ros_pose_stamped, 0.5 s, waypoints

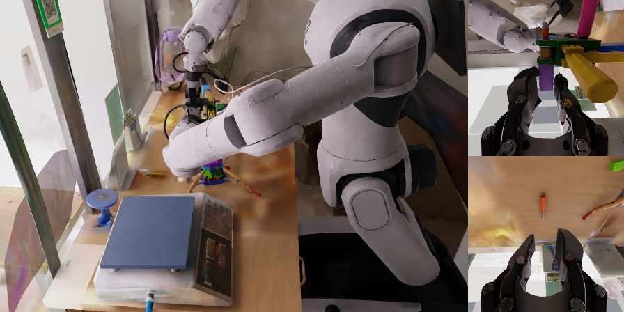R 482 -235 136, 9 8 -99, -6 99 8, 30. L 425 -3 279, 3 -100 -1, 2 1 -100, 19. Camera 245 1013 825, 6 -81 -58, -100 -7 0
right_pose: {position: {x: 0.4822, y: -0.2346, z: 0.1360}, orientation: {x: -0.029, y: 0.998, z: 0.041, w: 0.046}}
right_gripper: {position: 0.0303}
left_pose: {position: {x: 0.4247, y: -0.0029, z: 0.2787}, orientation: {x: -0.005, y: 0.711, z: -0.703, w: 0.016}}
left_gripper: {position: 0.0192}

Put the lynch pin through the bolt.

right_pose: {position: {x: 0.4855, y: -0.2322, z: 0.0149}, orientation: {x: 0.001, y: 1.000, z: -0.001, w: 0.001}}
right_gripper: {position: 0.0302}
left_pose: {position: {x: 0.4246, y: -0.0029, z: 0.2788}, orientation: {x: -0.004, y: 0.711, z: -0.703, w: 0.016}}
left_gripper: {position: 0.0040}
